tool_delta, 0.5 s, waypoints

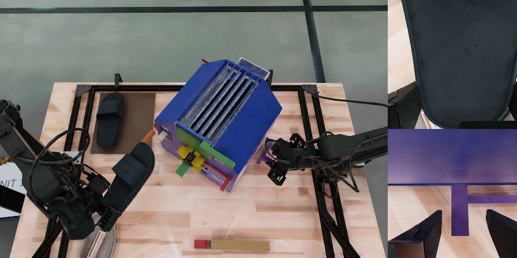R 261 942 333, -44 84 31, 58 1 81, 40. L -248 853 155, 42 91 6, 75 -30 -59, 68. Camera 1020, -1 90 43, 100 1 0

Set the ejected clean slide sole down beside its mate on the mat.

R507498491501500500501 L527489483499501496487
